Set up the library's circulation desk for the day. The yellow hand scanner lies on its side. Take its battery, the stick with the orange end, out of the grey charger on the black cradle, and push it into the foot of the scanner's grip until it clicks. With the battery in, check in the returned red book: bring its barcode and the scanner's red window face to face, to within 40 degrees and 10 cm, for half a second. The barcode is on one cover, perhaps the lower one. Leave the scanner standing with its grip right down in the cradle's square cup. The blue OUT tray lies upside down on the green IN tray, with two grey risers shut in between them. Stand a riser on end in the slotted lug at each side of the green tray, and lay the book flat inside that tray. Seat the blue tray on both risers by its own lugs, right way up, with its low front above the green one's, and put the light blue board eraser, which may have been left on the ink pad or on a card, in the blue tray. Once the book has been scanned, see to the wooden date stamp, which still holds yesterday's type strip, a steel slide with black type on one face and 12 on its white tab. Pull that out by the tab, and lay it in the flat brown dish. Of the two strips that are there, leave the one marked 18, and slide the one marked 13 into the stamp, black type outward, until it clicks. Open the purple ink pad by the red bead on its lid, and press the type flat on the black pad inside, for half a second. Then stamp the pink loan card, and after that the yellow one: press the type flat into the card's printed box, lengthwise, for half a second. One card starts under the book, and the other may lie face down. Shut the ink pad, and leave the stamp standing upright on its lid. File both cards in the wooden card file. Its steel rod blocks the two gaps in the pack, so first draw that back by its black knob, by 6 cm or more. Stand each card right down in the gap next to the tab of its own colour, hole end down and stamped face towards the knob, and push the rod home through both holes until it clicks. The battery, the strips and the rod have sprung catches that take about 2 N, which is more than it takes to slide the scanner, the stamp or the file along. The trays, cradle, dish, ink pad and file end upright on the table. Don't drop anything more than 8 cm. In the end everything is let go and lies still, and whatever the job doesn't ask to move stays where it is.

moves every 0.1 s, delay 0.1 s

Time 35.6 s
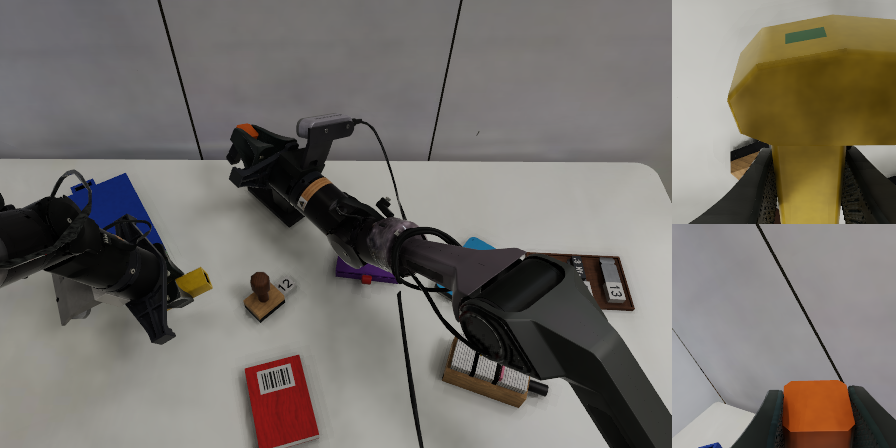C553 R468636393432491573562546564026 L453653341532591528457487589026

R500489494494499515490 L502480546511500494490
R500489493494498515490 L501479547511500494490
R501490494494498515490 L500479548512499495490
R502490494494499516490 L499479548512499495490
R502491494494499515490 L498480547512499495490
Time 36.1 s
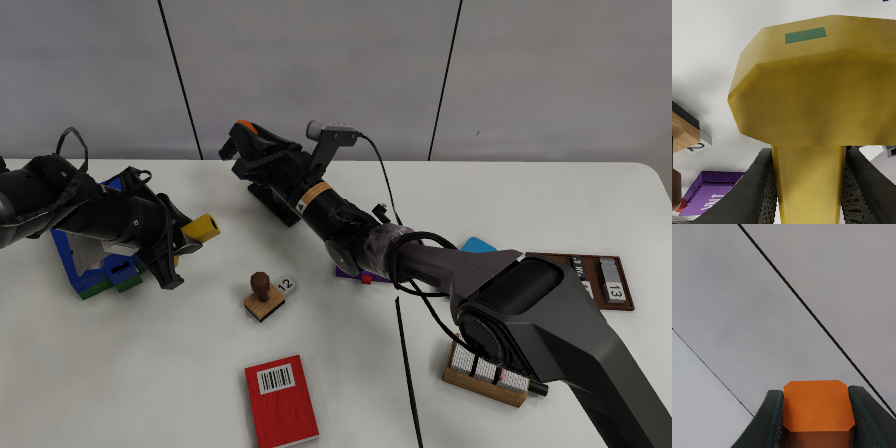C553 R469632391434484573551563559026 L454647358539584539456480587026

R502491495495499514490 L497480545512499495490
R501493496496499511490 L496483534510499496490
R501494496497499509490 L495484530509499497490
R502495497497499508490 L495486527508499498490
R501496497497499508490 L495486527508499498490
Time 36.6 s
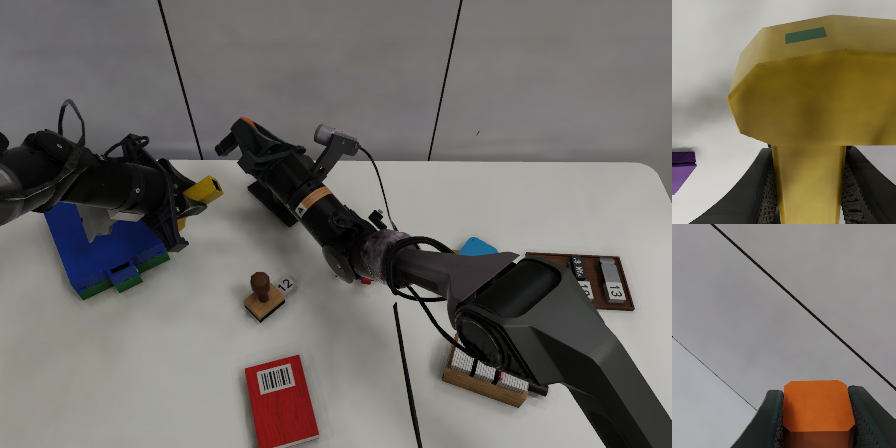C553 R470630389437478574540573555026 L454644371543577547454474585026

R501495497498499507490 L495486524508499498490
R501496497498499506490 L494487521507499499490
R500497497498499504490 L494487518506498499490
R500498498498500504490 L494487517506498499490
R500497498499500504490 L495487517506498499490
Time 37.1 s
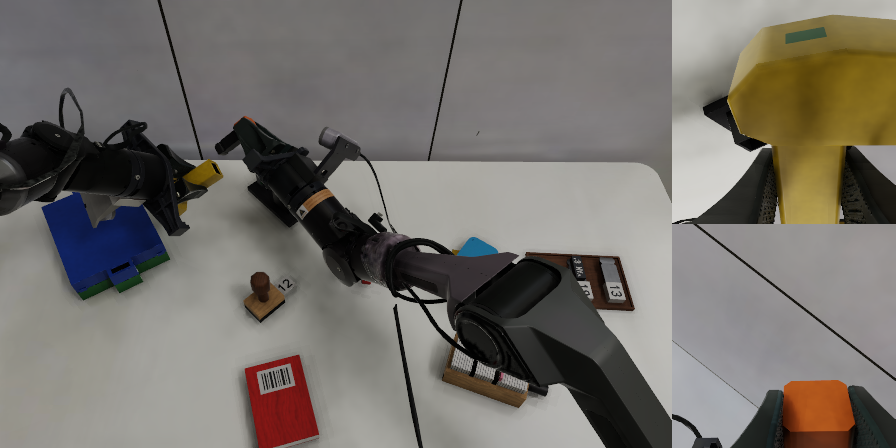C553 R471629389438476575534578553026 L453643377545573551453470583026

R500496498499500504490 L495487516506499499490
R500497498499499504490 L495487516506499500490
R499499498499499503490 L495488512505499500490
R499499498 L495488510504499500490
R499499498 L496488508504499500490
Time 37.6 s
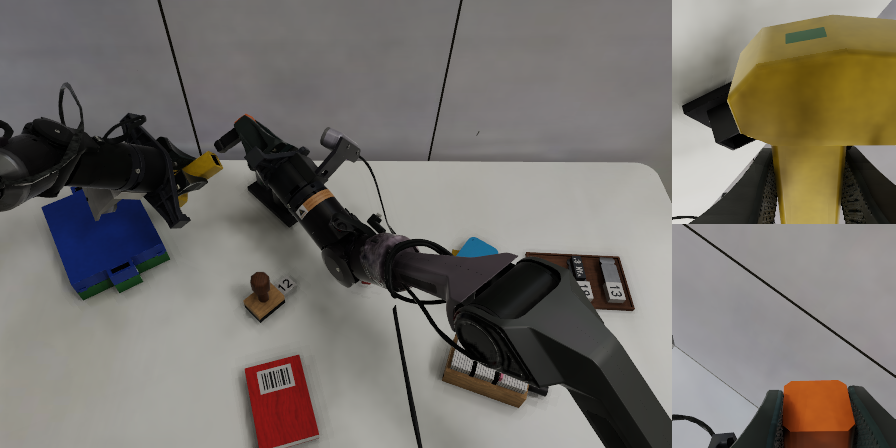C553 R471628389439474575531579552026 L453643380545571553453469582026

R499500498 L496488507504499500490
L496489507503499500490
L496489507503499500490
L496490506503499500490
L498493503
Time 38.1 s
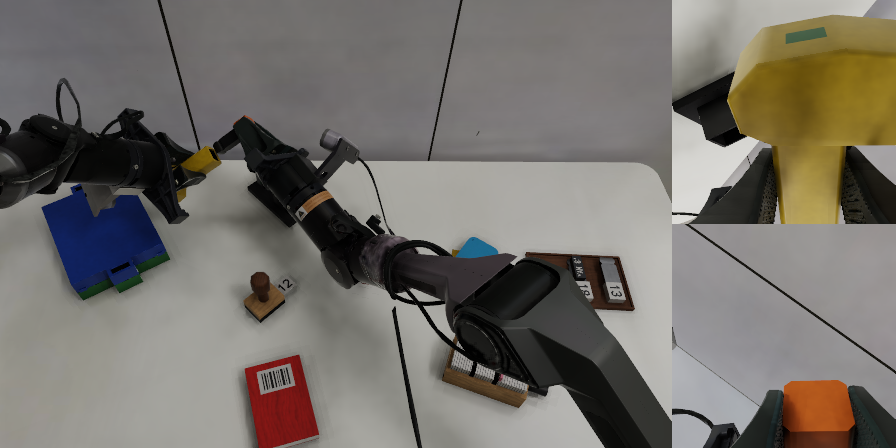C553 R471628388439474575530580552026 L452641382545570555452467581026

L499496501
L500496501
L500496501
L500497501
L500497500
hold
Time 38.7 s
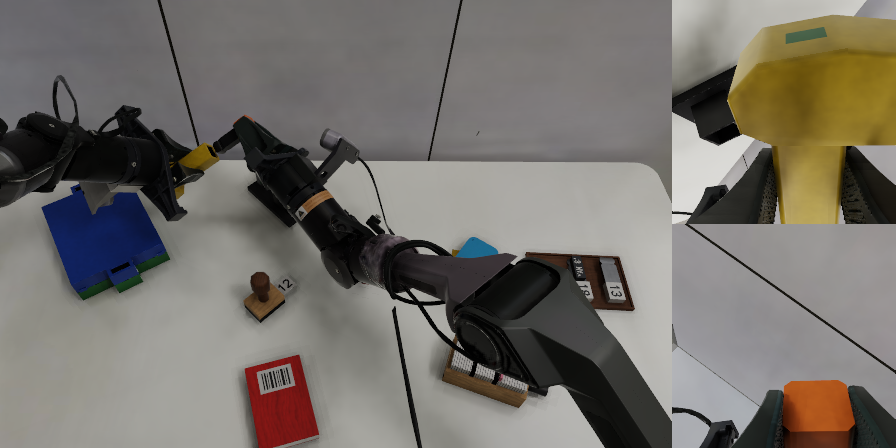C553 R471628388439474575530580552026 L451641382545570556452466581026

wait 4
R498500501499500499490
R496501501
R494501501
R493503500
R492504500
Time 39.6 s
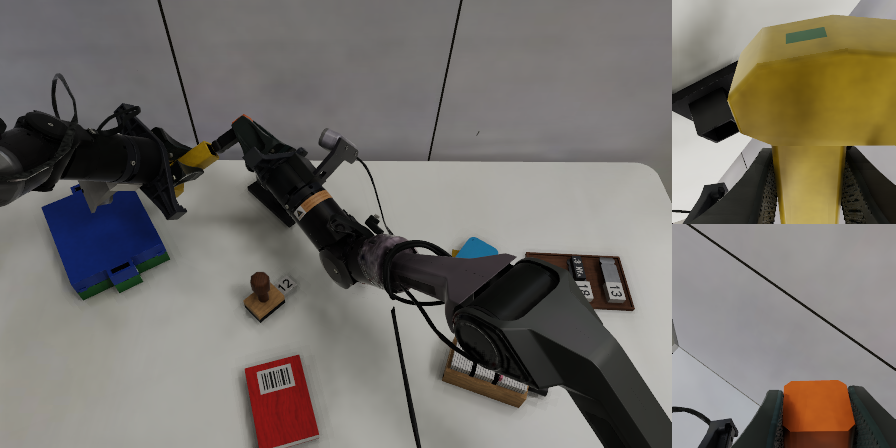C553 R470627388439474575529580552026 L451640382545570556452466581026

R492508500
R491511500498500497490
R490513499498500497490
R492513500499500497490
R490514499499500497490
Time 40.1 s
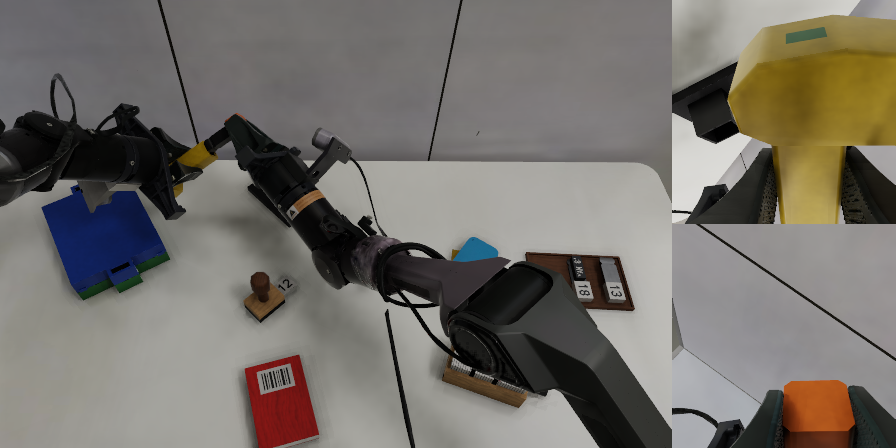C553 R468627388439473575528581552026 L451640382545570556452466581026

R489515498499500497490
R489515498499500496490
R488516497498499496490 L502501500
R486517496498499496490 L503500499
R486518495498499496490 L503500499
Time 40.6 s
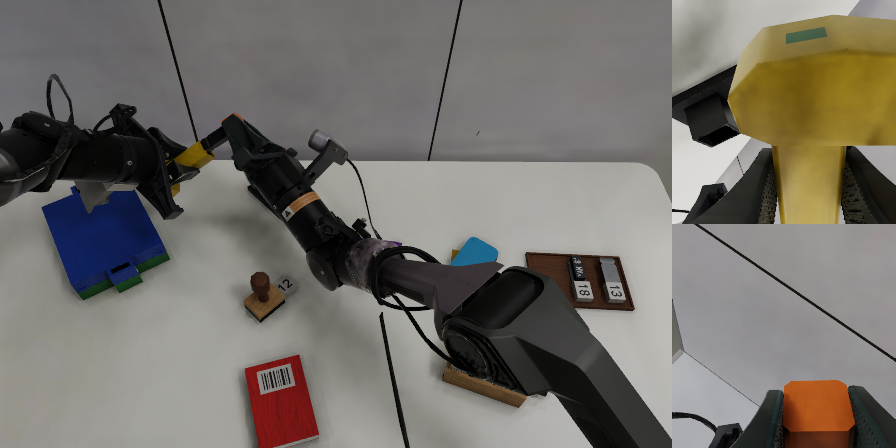C553 R467627388441472575528581552026 L450640383544570557451465580026

R484519494498499495490 L503500499
R482520493498498495490 L503500499
R482521492498498495490 L504500499
R480522491497497495490 L503500499
R478524490497497494490 L504500499
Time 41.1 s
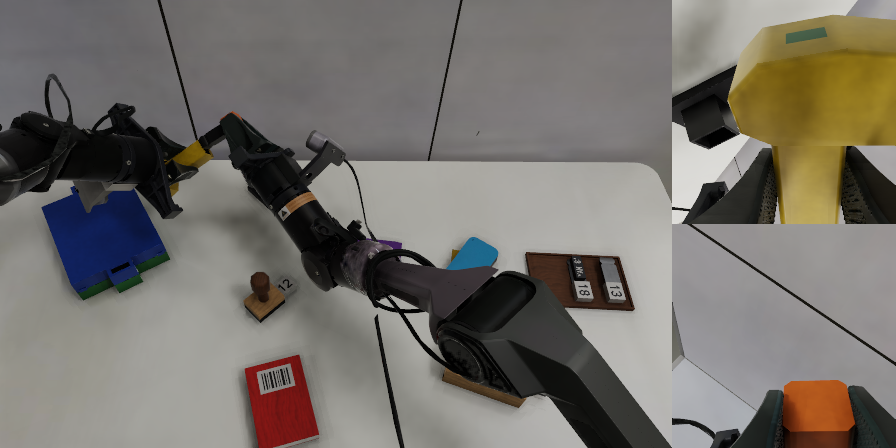C553 R466627389442470576527581553026 L449640383543570557450465580026

R478524489497497494490 L504500499
R477526488497496493490 L506499499
R476529486496496492490 L509497498500502499490
R476529486496495492490 L509497498
R474531485495495491490 L511496498500503498490
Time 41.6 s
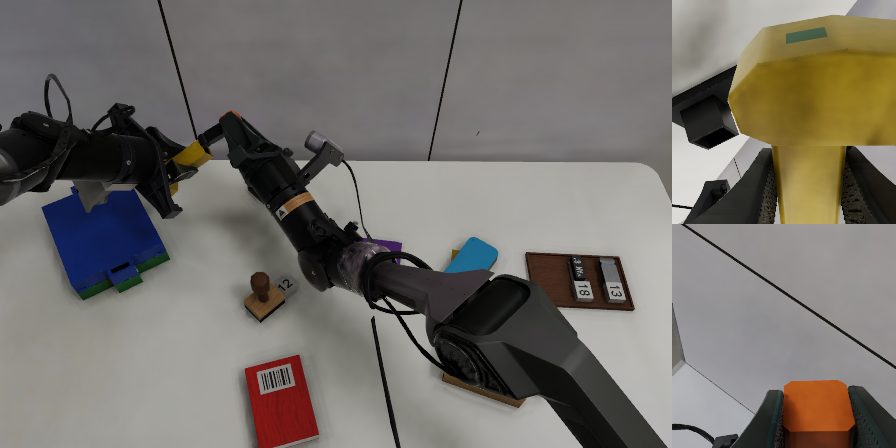C553 R466627389444469577527581553026 L449640383543570558450465579026

R473533484495495490490 L514494498500504498490
R473533484495495490490 L514494497500504498490
R472535483495494490490 L513494497500503498490
R470537481494494490490 L513494498500503498490
R470536481494494490490 L513494498500503498490
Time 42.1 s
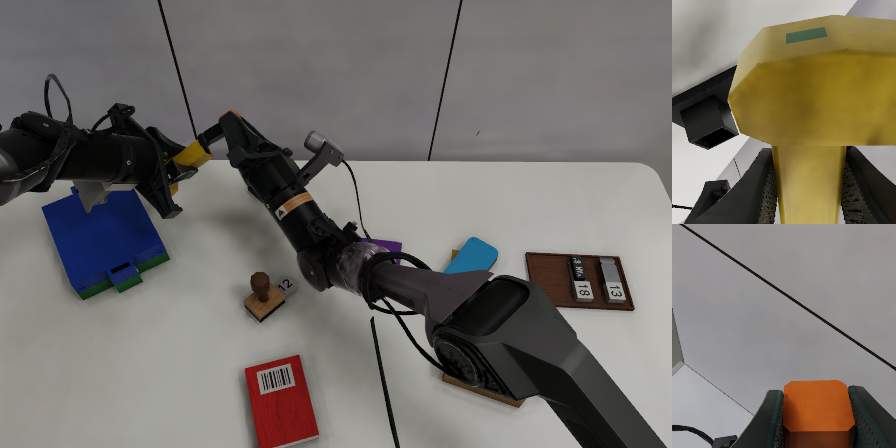C553 R466626389444469577527581553026 L449640383543570558450465579026

R469538480494493489490 L513494497500503498490
R467541479494493489490 L514494497500504498490
R468540479494493489490 L513494498500504498490
R468540479494493489490 L513494498500504498490
R468540479494493489490 L514494497500504498490
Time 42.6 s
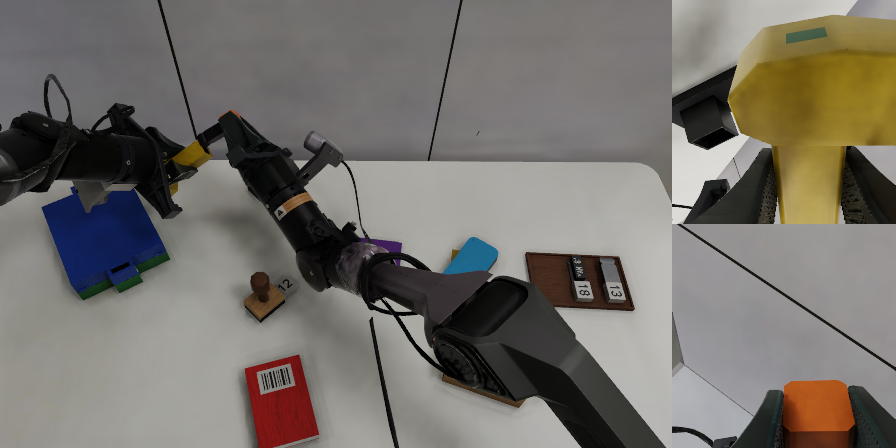C553 R466627389444469577527581552026 L449640383543570558450465579026

R470538481495493489490 L511496498500503499490
R472535482495494490490 L509497498
R474533483495494490490 L507498499500502499490
R475531484496494491490 L505500499500501500490
R476531485496495491490 L504500499
R477529486496495491490 L504499499
R478527487497495492490 L505499499
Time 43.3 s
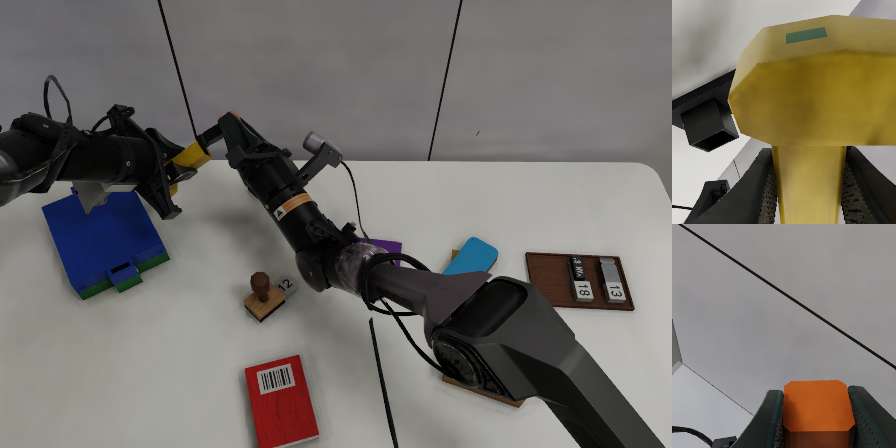C553 R466627389444469577527581552026 L449640383543570557450465579026

R480525488497496492490 L505499499
R481523488497496493490 L505499499
R481523488497496493490 L505499499
R481523488497496493490 L505499499
R481524488497496493490 L504499500
R481524488497496492490 L504499500
R481524488497496493490 L504499499
R482523489497496493490 L504499500
R482522489497496493490 L504499500
R482522489497496493490 L503499500
R481524489497495493490 L504499500
R480525490497495494490 L503499500
R478526488496494493490 L506498499
R477528486496494493490 L508496499500502499490
R476529485496494492490 L510495499
R476528484496494492490 L510495498
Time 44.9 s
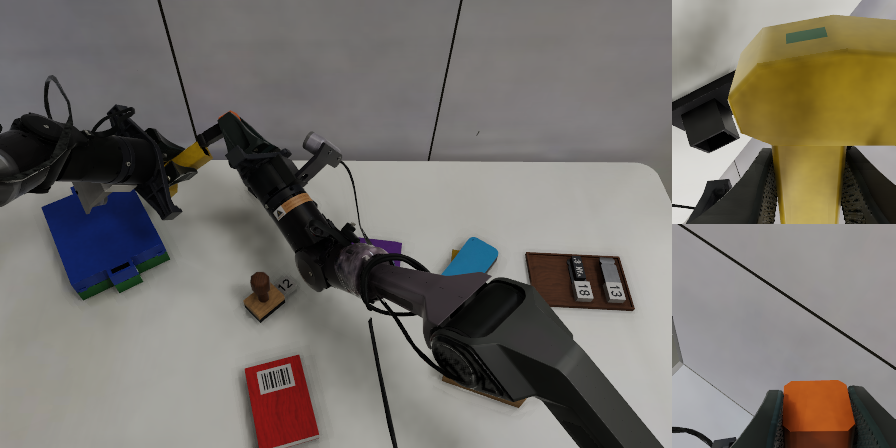C553 R466627390444469577527581552026 L449641383543570557450465579026

R474530483496494492490 L512494498500503498490
R473532482495493491490 L513492498501504498490
R472533482495493491490 L514492498501504498490
R471536481494493490490 L516490498501504498490
R469538480494492490490 L517489497501505497490
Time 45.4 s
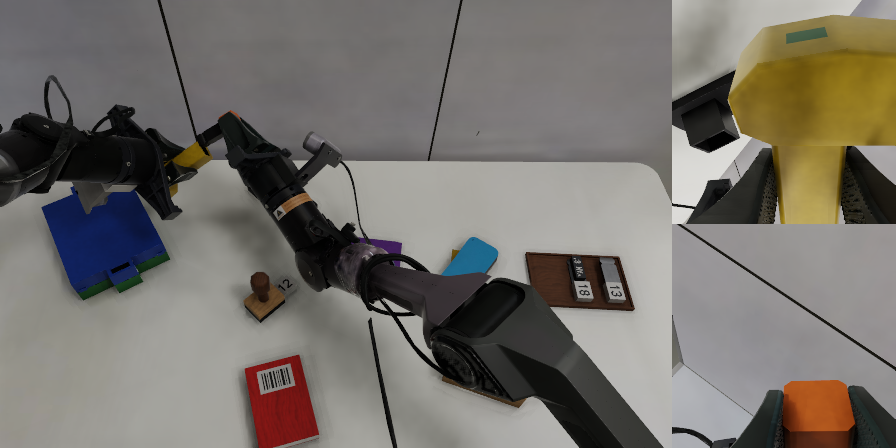C553 R466627390444469577527581552026 L449641383543570557450465579026

R469539479494492489490 L518489497501505497490
R468541478494492489490 L518489497501505497490
R466543477493492488490 L517489497500505497490
R465544477493492488490 L518489497500505497490
R464546476493491487490 L518489497500504497490
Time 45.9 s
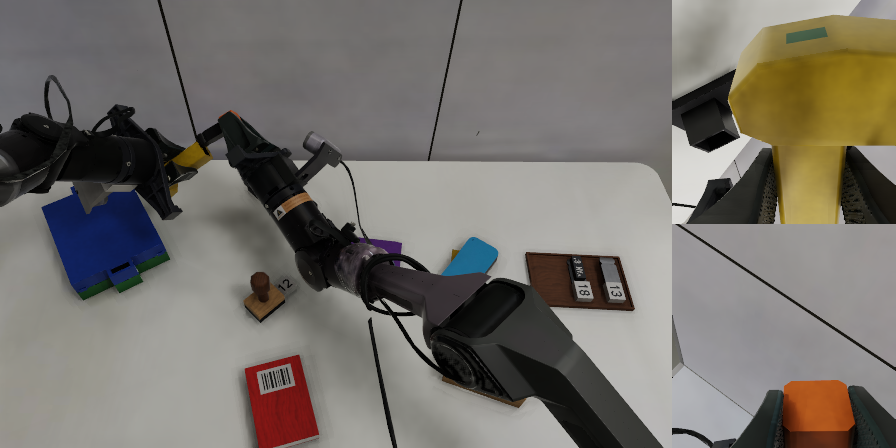C553 R466627390444469577527581552026 L449641383543570557450465579026

R463548474492491487490 L518489497501505497490
R463549474492491487490 L518489497501505498490
R463549474492491487490 L518489497501505498490
R463549474492491487490 L518489497501505498490
R465546475493491487490 L516490497501504498490
R467544476493492488490 L514491498501504498490
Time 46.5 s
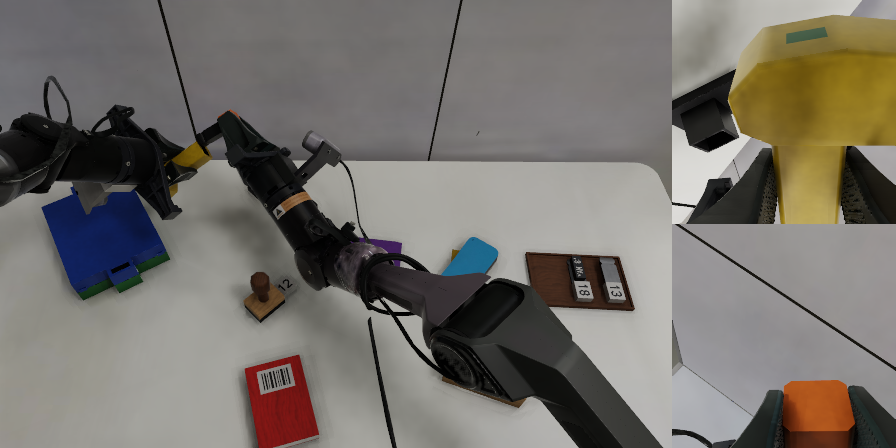C553 R465627390444469577527581552026 L449641383543570557450466579026

R468543478494492489490 L512493498501504499490
R470541479494493489490 L510494498500503499490
R471540479494493489490 L509494499500503499490
R472537480495493490490 L508495499
R473535481495493490490 L507496499500502499490
R475532482496494491490 L505497500
R476530483496494491490 L503498500500501500490
R477528484496494492490 L504498500
R479526485497495493490 L504497500
R480524486497495493490 L504497500
R481521487498495493490 L504497500
R481523487497495493490 L504497500
R480524487497495493490 L504497500
R480524487497495493490 L504497500
R480524487497495493490 L504497500
R480523487497495493490 L504497500
R480523487497495493490 L504497500
R480524487497495493490 L504497500
R480523487497495493490 L504497500
R486519489497496494490 L504497500
R492515491498496494490 L504497500
R497511494498497495490 L504497500
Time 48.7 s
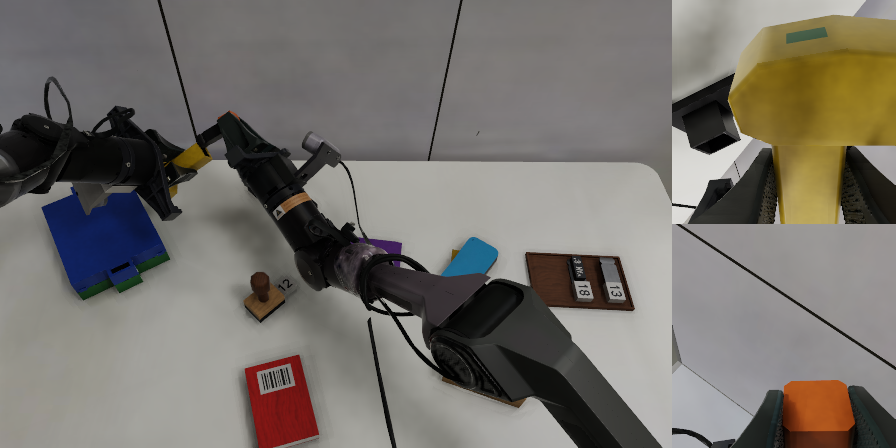C553 R465628390444469577527581552026 L449641383543570557450466580026

R500508496499497496490 L503497500
R503504499499498497490 L501497501
R505500501 L498497501
R508497502500499498490 L496498502
R509496503500499499490 L494499502
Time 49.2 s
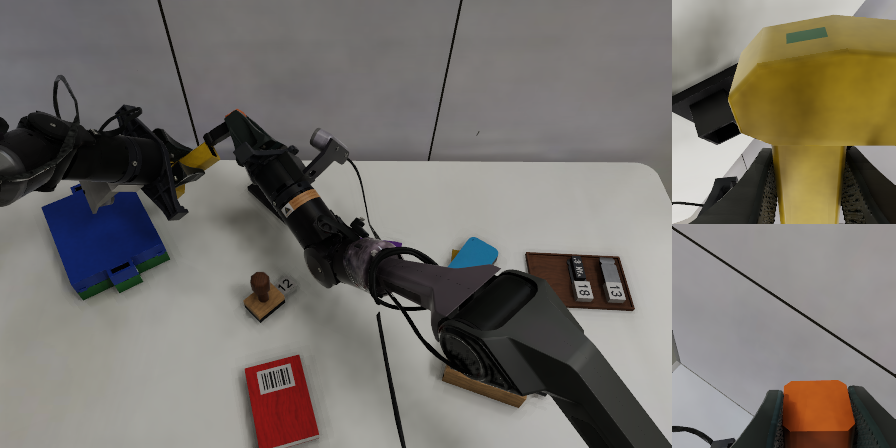C553 R468627390443471577528581551026 L452640382545570556452467581026

R508496504 L493500502
R510495505 L492501502
R512494506 L491501502
R514493506 L492501502
R512492506 L493502501
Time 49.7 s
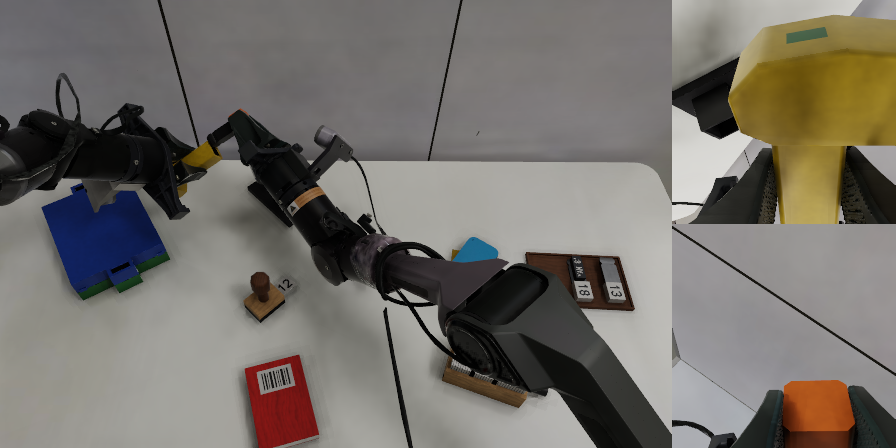C553 R469627390441473576528582551026 L453640382546570555452467581026

R511495504501500499490 L493502501
R511497503501500498490 L495502501
R512498502500499496490 L496502500
R511497502500499497490 L497502500
R510494504 L498502500
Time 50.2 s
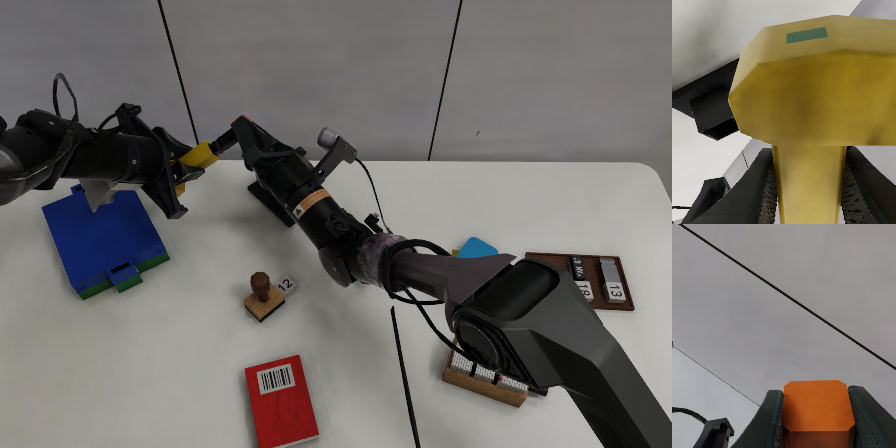C553 R470628389438477575530581550026 L452640382545570556452467581026

R509493505 L499502500
R509494506
R509494506
R509494507
R509493507
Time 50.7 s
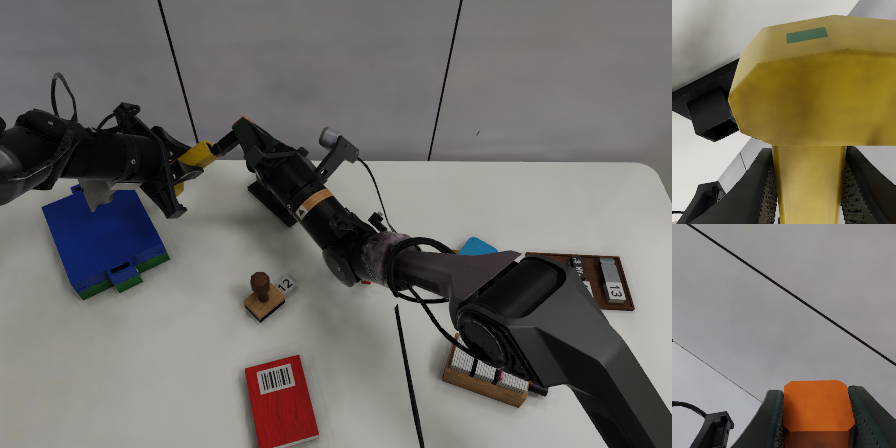C553 R470629388437478574530581550026 L451640382545570556451466581026

R508494506
R505495504
R502497501
R500498499
R499498499
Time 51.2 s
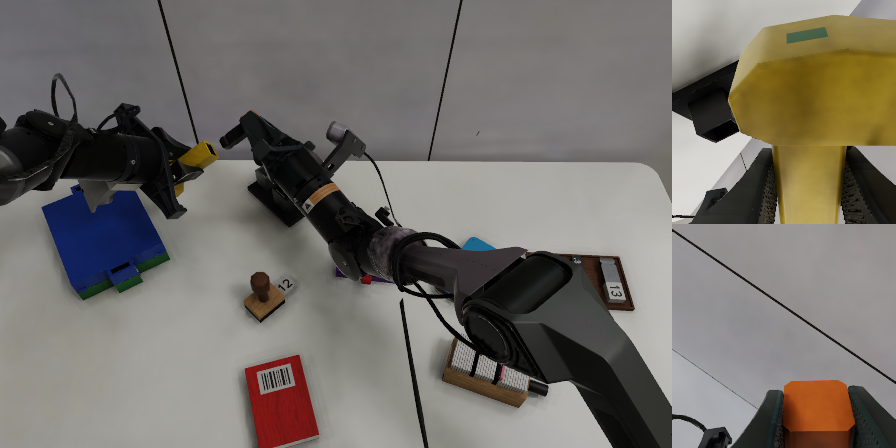C553 R473627390438477575531581550026 L451640382545570556451466581026

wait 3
R496500498
R494500497
R494500498
R493501498
R492502498
R492506498
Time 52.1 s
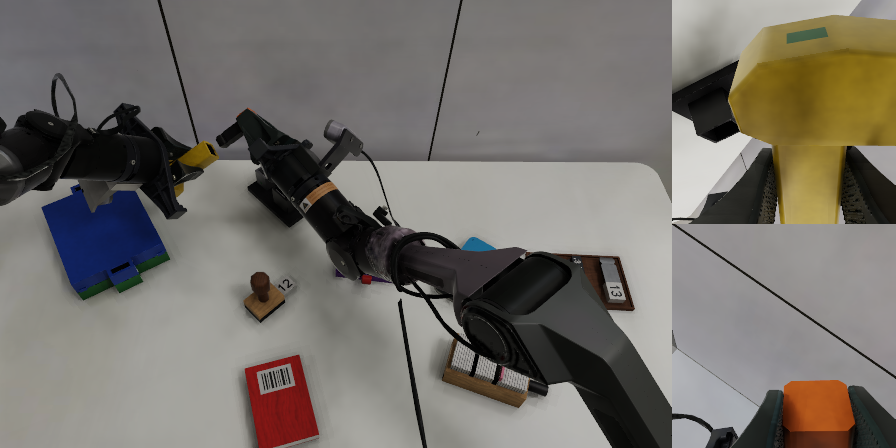C553 R471626389438476574530581551026 L451640382545570556452466581026

R493509498
R495510499
R497509501
R498508501
R498507501
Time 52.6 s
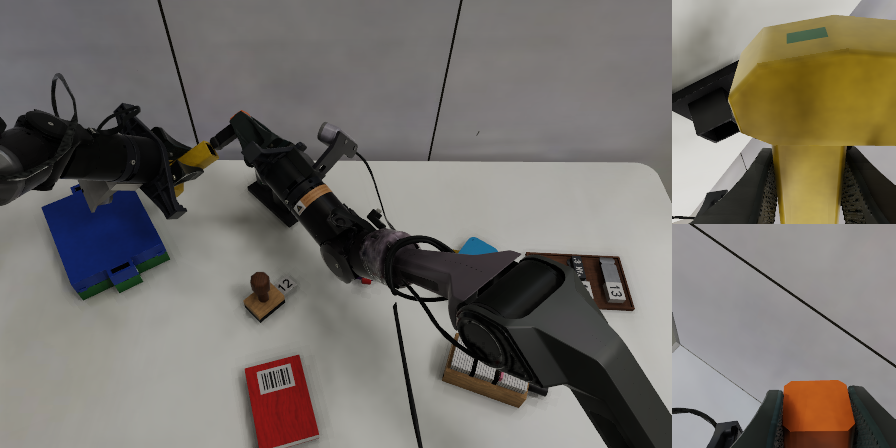C553 R470626389438475574530580552026 L451640382545570556452466581026

R498506501
R498505500
R499503501
hold
hold
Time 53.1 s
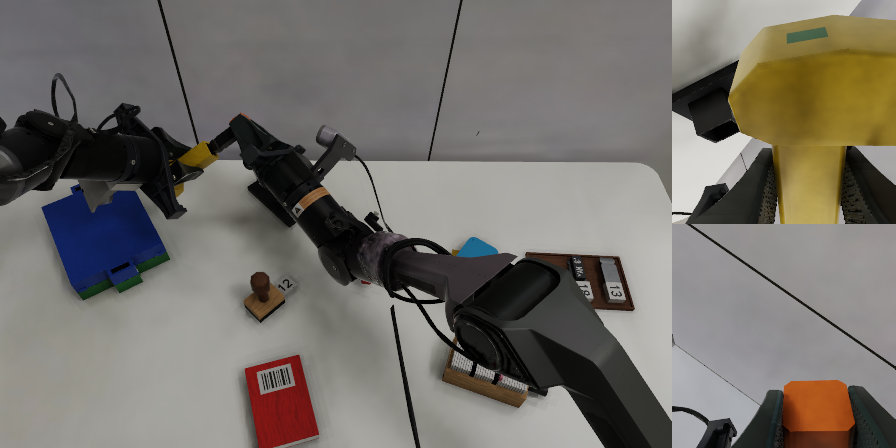C553 R469628389438476575530580551026 L451640382545570556452466581026

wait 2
R500501500
R500503499
R499503499
R498503498
R496503497
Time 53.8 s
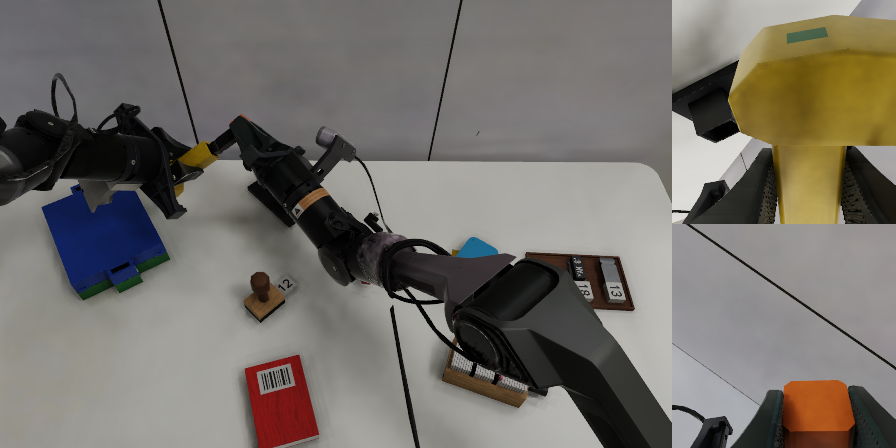C553 R469629389438477575531581551026 L451640382545570556452466581026

R495502497
R494502497
R494502497
R495502497
R497502497
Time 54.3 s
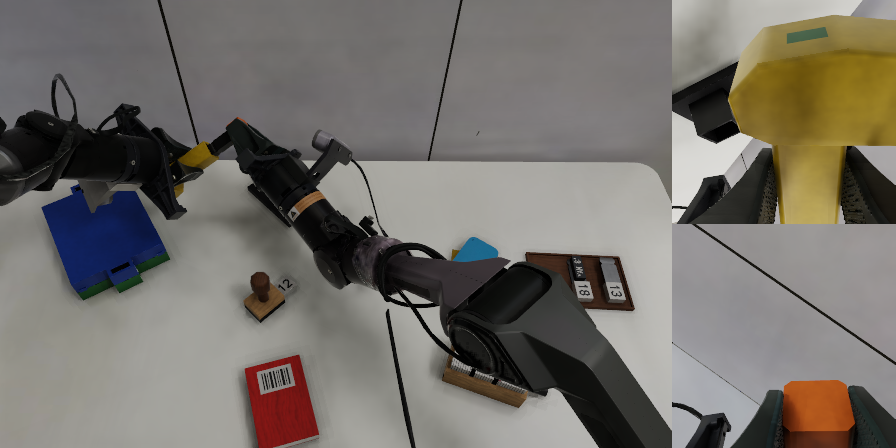C553 R468629388438476575531581551026 L451640382545570556452466581026

R498502498
R498502498
R498502498
R498502498
R498501498
R499501498
R499501499
hold
R499501499
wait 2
R498501499
R498501500
R496502500
R495503500
R495503500
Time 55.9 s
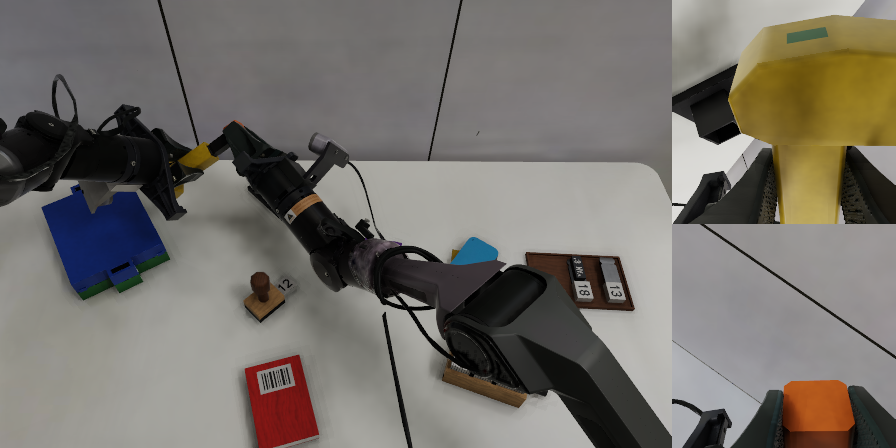C553 R467630388438476575530581551026 L451640382545570556452466581026

R496503500
R496504501
R495504501
R497503501
R499502502
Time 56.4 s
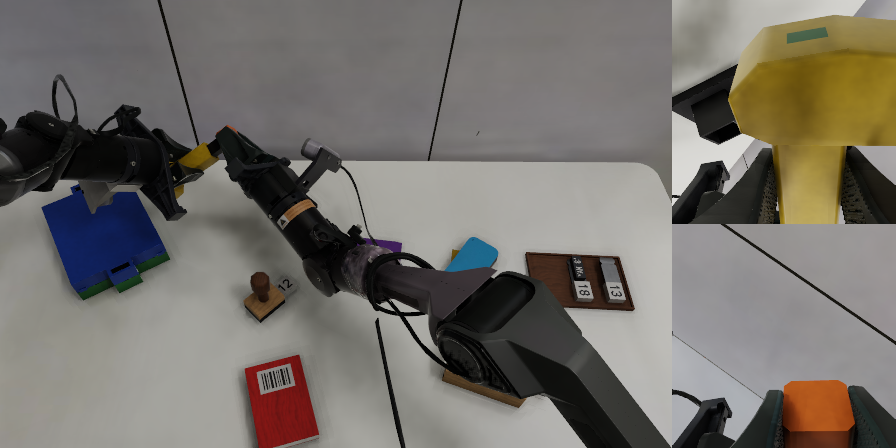C553 R464631387438475574530580552026 L451640382545570556452467581026

R501501503
R501501503
R501500503
R501501503
R502500503
R502500502
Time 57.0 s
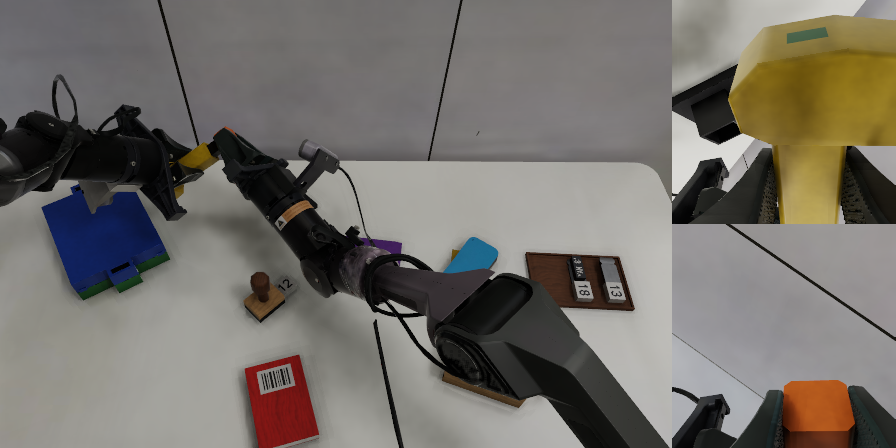C553 R464632387438476575530580551026 L451640382545570556452467581026

R502499502
R502499502
R502499502
R502499502
R502499502
R502499501
R502500501
hold
R498501500
R495502498
R493503498
R492505497
R493505497
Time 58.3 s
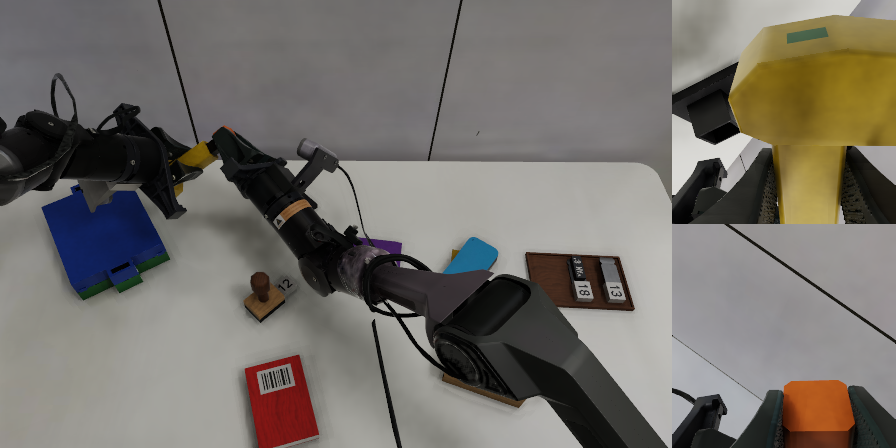C553 R463632387438476575531580551026 L451640383544570556451466580026

R492506496 L501501498
R491506496 L501501498
R493506497 L501501498
R493508496 L504499498500501499490
R493509495499499498490 L507498498500502499490
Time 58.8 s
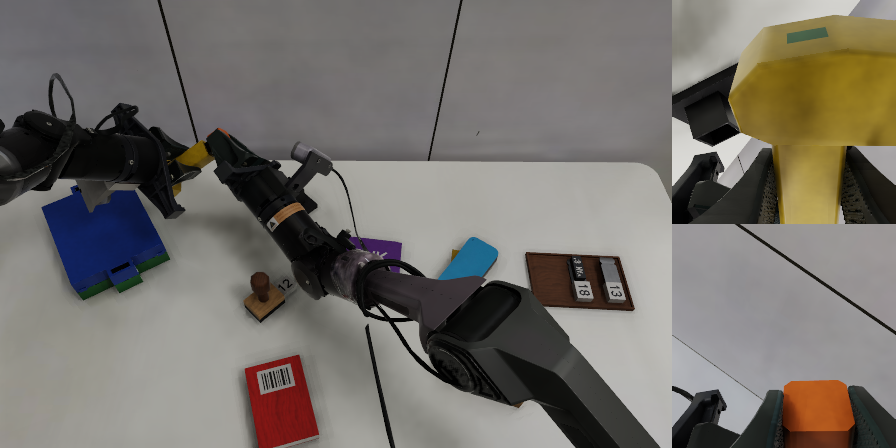C553 R461632387439475575530580551026 L450640383544570557451466580026

R493510495498498498490 L509497497
R492513494498498497490 L510496497500503499490
R491515493497498497490 L512494497500504498490
R491514493497498497490 L512494497500504498490
R489516492497497497490 L511494498501503499490
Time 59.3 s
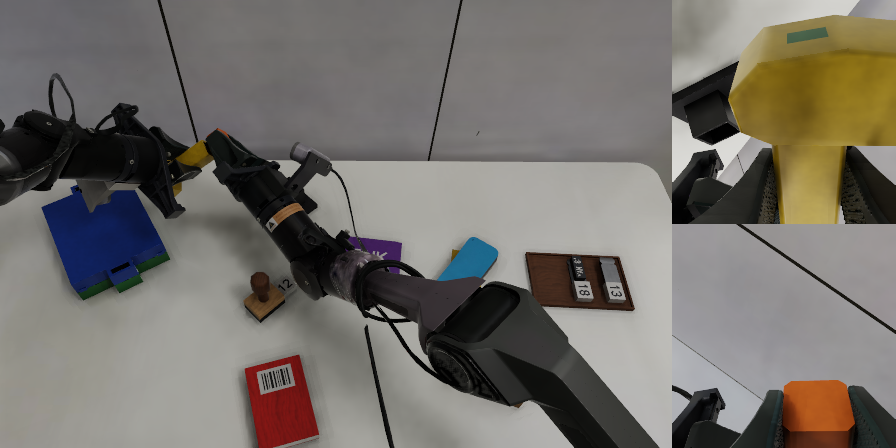C553 R461633387439476575531580551026 L451640383544570557451466580026

R488519491497497496490 L511494498501503499490
R487519491497497496490 L511494498501503499490
R486521490496497496490 L511494498501503499490
R485523489496496495490 L511494498501503499490
R486522490496497495490 L509495498501503499490
R500500500500500500490 L500500500500500500490
hold
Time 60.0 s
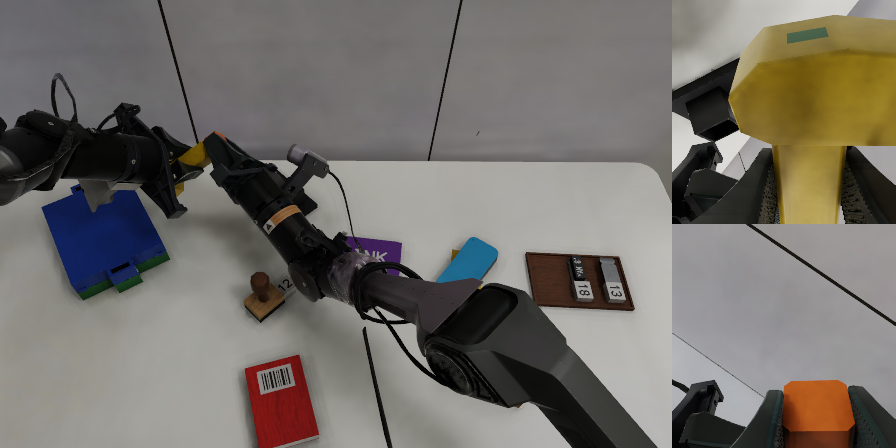C553 R460633386438477575531581550026 L451640383545569556451466580026

R498503499
R498503498
R498503498500499499516
R498503499500499499516
R498503499500500499513
R499502498 L498501500
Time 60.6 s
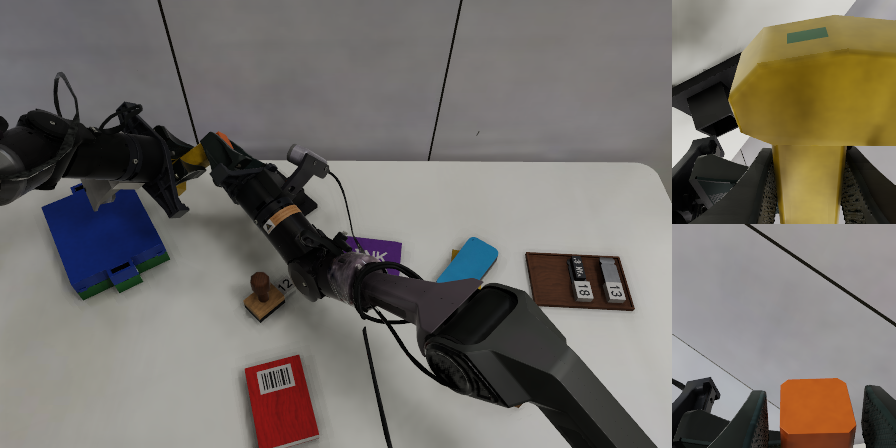C553 R460634386438477575531581550040 L453639382546569556452466581026

R499500498 L495502501
L495502501
L496501501
R504502491 L496501501
R510505485 L497501501
R516505479 L498501500
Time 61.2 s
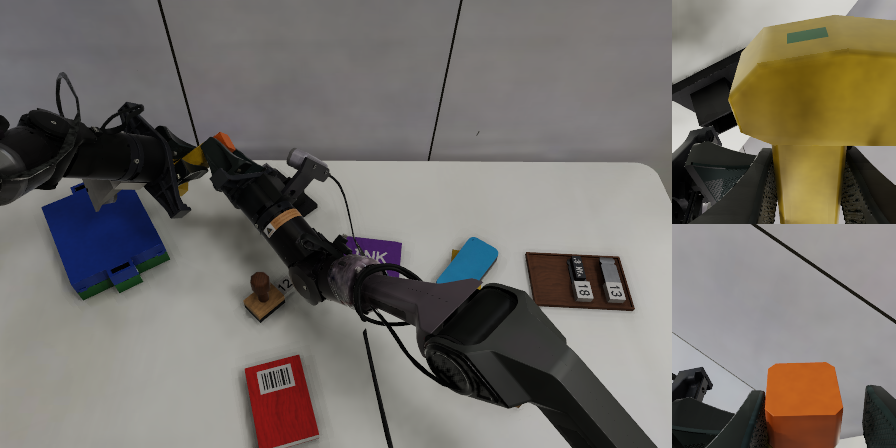C553 R460636385438479575532581549040 L453639382546569556452467581026

R519503477501499502500 L498501501
R515499484 L491493505506502506490
R509494492 L486485509511504511490
R504489498501500503500 L481478512515505515490
R502488500 L479474513517506517490
